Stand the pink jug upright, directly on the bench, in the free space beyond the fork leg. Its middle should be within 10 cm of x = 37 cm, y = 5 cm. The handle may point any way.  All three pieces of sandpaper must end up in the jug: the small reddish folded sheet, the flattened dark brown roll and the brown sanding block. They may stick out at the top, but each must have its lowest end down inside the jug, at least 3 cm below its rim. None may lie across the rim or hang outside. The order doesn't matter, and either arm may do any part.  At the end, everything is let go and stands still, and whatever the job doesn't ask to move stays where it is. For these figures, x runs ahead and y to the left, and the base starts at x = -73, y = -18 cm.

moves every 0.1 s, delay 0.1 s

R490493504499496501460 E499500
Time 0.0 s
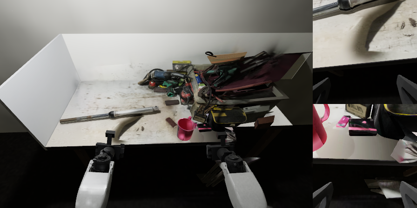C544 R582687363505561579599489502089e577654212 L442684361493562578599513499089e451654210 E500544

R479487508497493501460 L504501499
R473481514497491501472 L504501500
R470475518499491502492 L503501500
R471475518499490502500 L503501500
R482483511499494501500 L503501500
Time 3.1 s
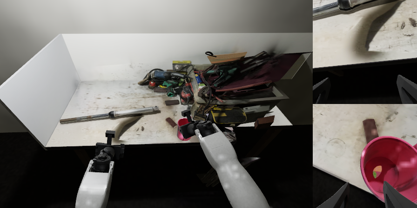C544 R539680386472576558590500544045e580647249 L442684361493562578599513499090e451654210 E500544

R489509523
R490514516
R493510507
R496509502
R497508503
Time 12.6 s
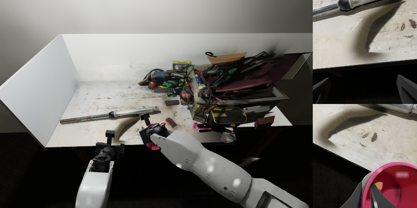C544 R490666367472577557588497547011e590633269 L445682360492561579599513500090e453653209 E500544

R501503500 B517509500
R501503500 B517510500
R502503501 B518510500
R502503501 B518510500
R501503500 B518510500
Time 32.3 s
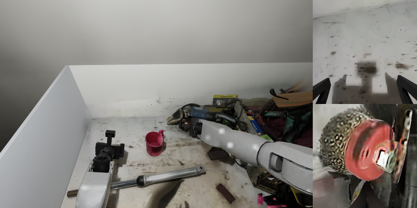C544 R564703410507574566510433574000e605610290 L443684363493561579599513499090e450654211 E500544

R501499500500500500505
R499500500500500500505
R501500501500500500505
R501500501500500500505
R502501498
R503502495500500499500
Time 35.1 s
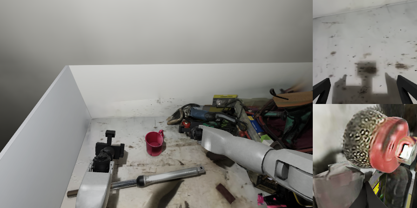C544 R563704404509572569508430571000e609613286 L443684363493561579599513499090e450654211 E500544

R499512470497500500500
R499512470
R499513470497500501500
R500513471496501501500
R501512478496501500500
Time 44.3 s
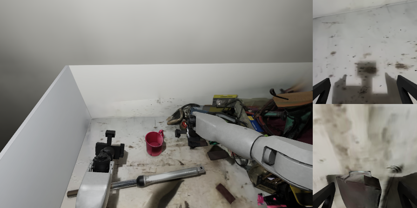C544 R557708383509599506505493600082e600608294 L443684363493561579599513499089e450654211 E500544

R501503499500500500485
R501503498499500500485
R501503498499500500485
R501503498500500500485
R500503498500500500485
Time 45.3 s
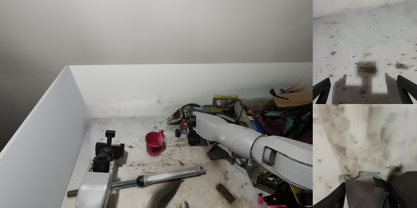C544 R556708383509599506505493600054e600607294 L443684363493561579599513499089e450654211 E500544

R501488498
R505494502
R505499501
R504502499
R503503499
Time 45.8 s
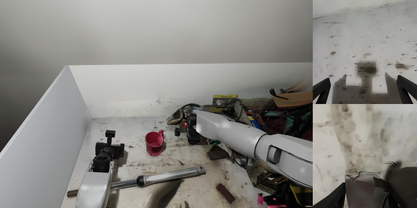C544 R556704382508599506504494600054e603606294 L443684363493561579599513499089e450654211 E500544

R503503499
R502503499
R501503498
R502503498
R502503498
R502502499
R502503499
R502502499
R501502498
R502502499
R503503499
R502503499
R501502499
R501502499
R501502499
R501502499
R501502500
R502502500
hold
R498488499500502502490
R497476499500504504490
R492468498501507510490
R489464500503510514490
R489469497503511516490
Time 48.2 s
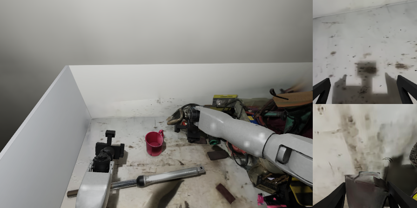C544 R552694381499600507513493599054e609605292 L443684363493561579599513499089e450654211 E500544

R489476492502510516490
R488484487502510516490
R486484487502510516490
R482484487503511515490
R479483488504512515490
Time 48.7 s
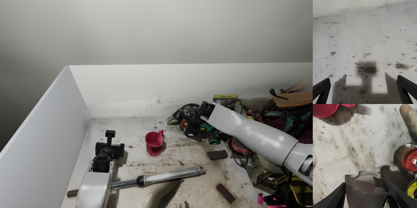C544 R544678381472595517534493594054e619609283 L443684363493561579599513499089e450654211 E500544

R473486486505512514490
R470491483506512513490
R468492482506512512490
R464491480506512513490
R460489480506512514490
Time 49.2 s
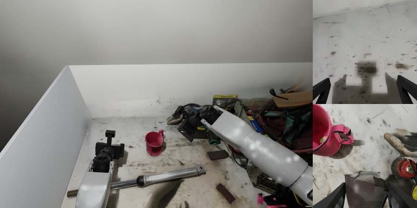C544 R534667379459583538557491582054e619621270 L443684363493561579599513499089e450654211 E500544

R460487482507512515490
R461487483507513515490
R460486482507514515490
R461488482506512514490
R463490483506509513490e477521477
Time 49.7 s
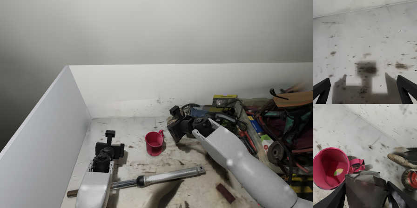C544 R519658374454567559575495566054e607637255 L443684363493561579599513499089e450654211 E500544

R477496489503504507490e493508491
R495499496
R509496507
R505498505
hold
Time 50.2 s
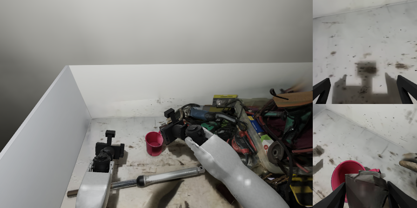C544 R511656370451560563579500561054e601642250 L443684363493561579599513499089e450654211 E500544

hold
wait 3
R490501505501502501490
R481502509502505502490
R470502512503506503490
R462501512503506505490e465507508
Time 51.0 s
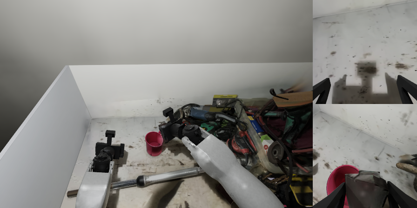C544 R509657374455558567582498557054e596643250 L443684363493561579599513499089e450654211 E500544

R462504513503506504490e466505509
R466505514502506503490
R478512511502505502490
R486519505501502502490
R497529498
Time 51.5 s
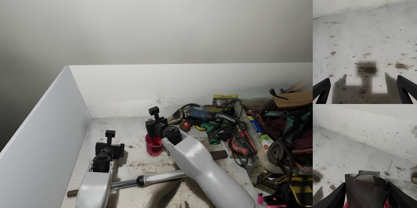C544 R493659379458552574587500549054e581646253 L443684363493561579599513499089e450654211 E500544

R505535495
R507537492
R507541489
R505538488
R505532490
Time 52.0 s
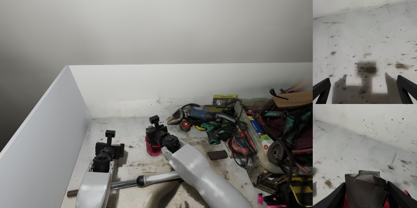C544 R494673377458551575587500548054e581647250 L443684363493561579599513499089e450654211 E500544

R504523494
R503517497
R502510499500500500514
R501505499500500500511
R501504499499500500507
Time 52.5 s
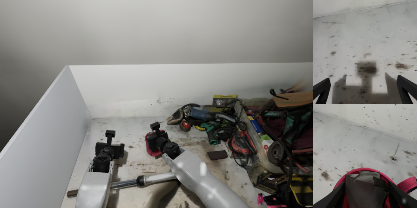C544 R495681375458551575587501548060e582648247 L443684363493561579599513499089e450654211 E500544

R501504499
R501504499
R501505498
R501498498
R501490499
R501484499
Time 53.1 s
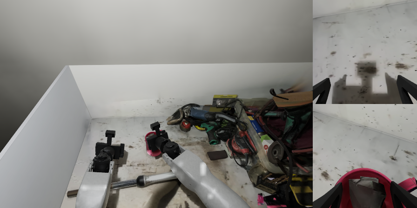C544 R495681375458552575587501549064e582648247 L443684363493561579599513499089e450654211 E500544

R501479500
R502487501
R502496500
R501502500
R502503500
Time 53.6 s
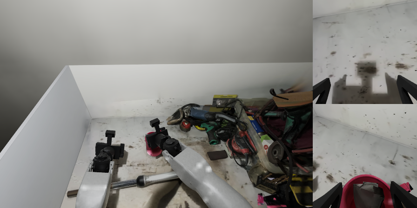C544 R494674375458552574587500549064e583647247 L443684363493561579599513499089e450654211 E500544

R501502500
R501502500
R501502500
R501502500
R501502500
R501502500
R501502500
R501502500
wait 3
R507502498499497497514
R515503497497495494514
R529504497496491490508
R536502498496489489500
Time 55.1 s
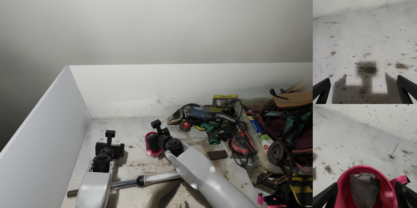C544 R498676372457558570584498554076e588646249 L443684363493561579599513499089e450654211 E500544

R541502499495488487500
R542503498495488486500
R540501498495487487500
R539501498495487487500
R541501499495488486500
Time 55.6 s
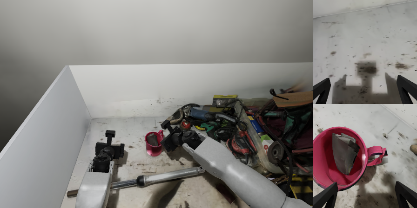C544 R516679369456574552568490572077e608635257 L443684363493561579599513499089e450654211 E500544

R541500500496488486500e540462526
R540499500496487487500e537460526
R542499500495486486500
R544497503496487486500
R543498504496488486500
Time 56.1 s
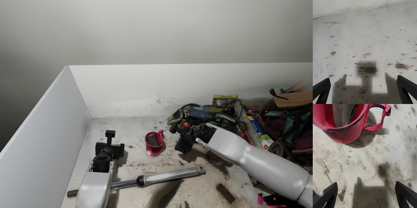C544 R533681364464588532545486588077e625618268 L443684363493561579599513499089e450654211 E500544

R542499503496488487500
R540502501495488487500
R525500503498493492500
R524502505499494493500
R528509499496490491500
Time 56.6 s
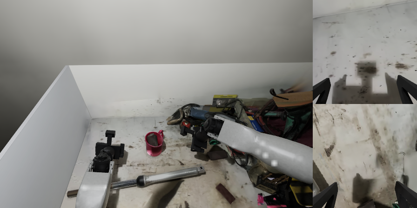C544 R551682364478596520526486596077e633604275 L443684363493561579599513499089e450654211 E500544

R524512495495492492500
R525509502498493492500
R528512502497491491500
R525513500496492492500
R524514500497493493500
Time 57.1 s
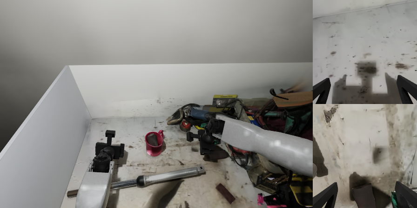C544 R563689361490599509509492599077e635598278 L443684363493561579599513499089e450654211 E500544

R522515498497492493500
R520515497497493493500
R516511500498494495500
R506505501499496498500
R503505501499497498500
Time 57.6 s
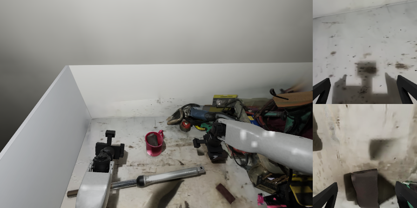C544 R575696359500600503497497600077e635596279 L443684363493561579599513499089e450654211 E500544

R505507500499497497500
R506507499499497497500e497509498
R505506498498497498500e497510496
R504508497499498498500
R505511494498497497500
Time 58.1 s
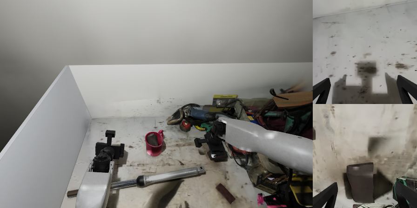C544 R578696361504600503493497600077e634597279 L443684363493561579599513499089e450654211 E500544

R504510495498497498500
R503507498499498499500
R501504499
R499502499
R498502499
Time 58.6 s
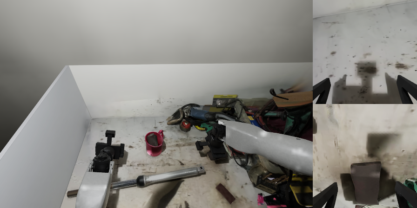C544 R580699359507600501491500600077e634598279 L443684363493561579599513499089e450654211 E500544

R499502500
R499502499
R498502499
R498502500
R499502500
R499502499
R498502499
R498502499
R499502500
R499502500
R498502499
R498502499
R498502499
R499502499
R499502500
R499502500
R498502500
R498502499
R498502500
R499502500
R499502499
R499502499
R500512499499498500500
R502521498499497500500
R501518497
R499514495
R499511499e495512496
R498509501e495512496
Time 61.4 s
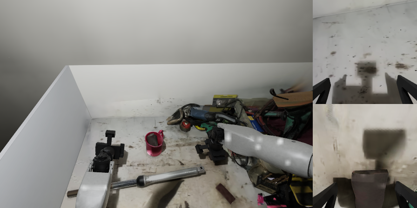C544 R581705358507600500488501599077e632600279 L443684363493561579599513499089e450654211 E500544

R498509497
R499509495
R499507497
R499506499
R498506500
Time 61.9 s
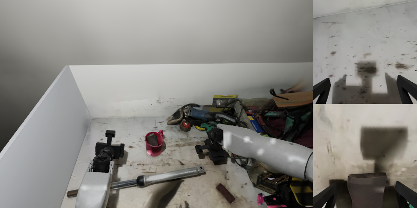C544 R581707359507600501488500599077e631603278 L443684363493561579599513499089e450654211 E500544

R498506499
R498506499
R498505499500499500492
R499504499500499500492
R499503499500500500485
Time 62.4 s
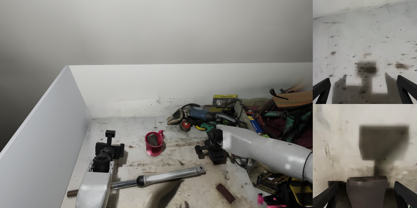C544 R581708359507600501488500599074e630603278 L443684363493561579599513499089e450654211 E500544

R499503500500500500485
R499503499500500500485
R499502499500500500485
R498502499500500500485
R499503499500500500485
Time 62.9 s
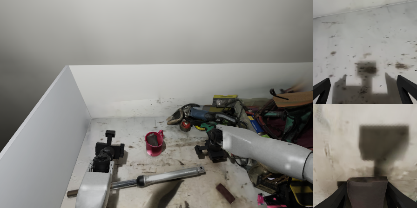C544 R581708359507600501487500599050e630603278 L443684363493561579599513499089e450654211 E500544

R499503499500500500492
R499502500500500500492
R499492499500500500492
R499482499
R498486500
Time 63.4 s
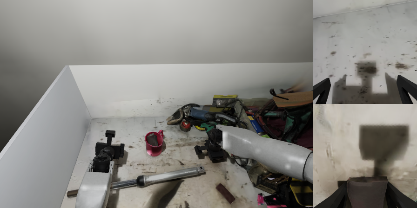C544 R580707358507600500487501599050e630603278 L443684363493561579599513499089e450654211 E500544

R503494504
R503499503
hold
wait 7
R489495501500503503490
R477489502500505506490
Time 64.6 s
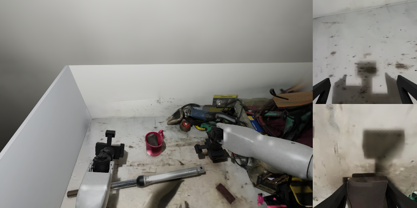C544 R579704358507600500488501599050e632602278 L443684363493561579599513499089e450654211 E500544

R469481503500508511490
R467476502500510515490
R470474500501510517490
R478478496500511516490
R480480495500511515490
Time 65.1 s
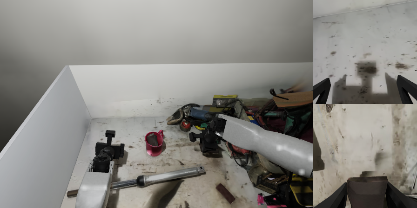C544 R564690362483598504505497600050e633602276 L443684363493561579599513499089e450654211 E500544

R477480496500511515490
R472479496501511516490
R470479497502511516490
R467482496503512514490
R466485496504513513490
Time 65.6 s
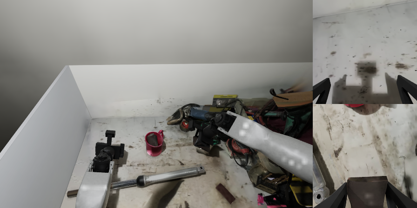C544 R552676364458590515527497596050e636607269 L443684363493561579599513499089e450654211 E500544

R463487494505513512490
R461488494505513512490
R458487493505512513490
R457487493506512513490
R458487494506512513490
